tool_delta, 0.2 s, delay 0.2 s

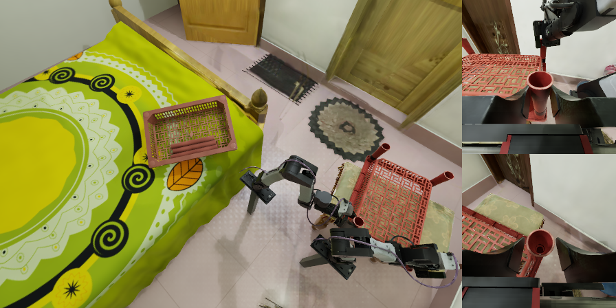R 842 1067 61, 94 32 -12, -12 0 -99, 72. L 580 1067 227, 87 -16 -48, -48 0 -88, 39. Camera 1220, 0 87 49, 100 0 0

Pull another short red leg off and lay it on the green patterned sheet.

R500500500500500500495 L561495508501500499461
